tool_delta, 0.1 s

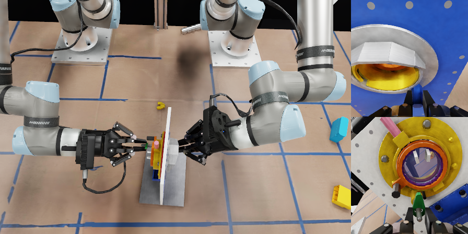R -61 634 259, 97 22 7, -8 62 -78, 18. L 47 620 250, -77 63 5, 7 1 100, 16. Camera 814, 5 87 49, 100 -6 0

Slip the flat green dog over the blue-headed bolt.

R500499505500500500483 L500500500500500500485
